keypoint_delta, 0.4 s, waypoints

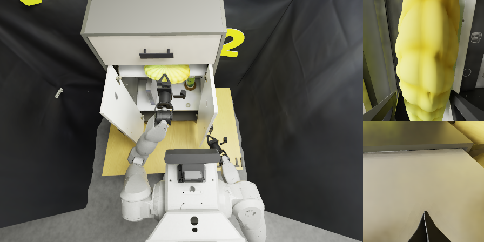R 187 1278 336, -40 30 86, 13 95 -27, 0. L -86 785 500, 0 9 100, -1 100 -9, 60. Camera 1607, -1 94 33, 100 1 0

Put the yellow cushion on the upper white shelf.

R500500500 L500501499499499499498508500
